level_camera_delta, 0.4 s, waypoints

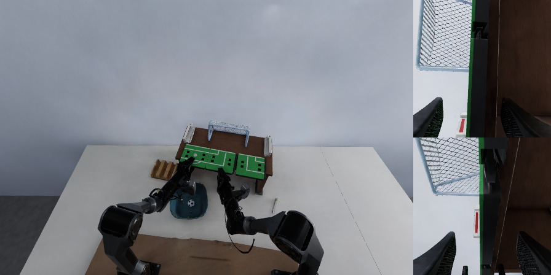R 70 765 458, -20 2 98, 1 100 -1, 53. L -58 763 514, 56 -1 83, 1 100 0, 54. Camera 987, 1 75 66, 100 -1 0

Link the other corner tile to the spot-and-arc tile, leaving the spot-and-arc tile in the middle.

R588453445494486512501 L621501437500508502501
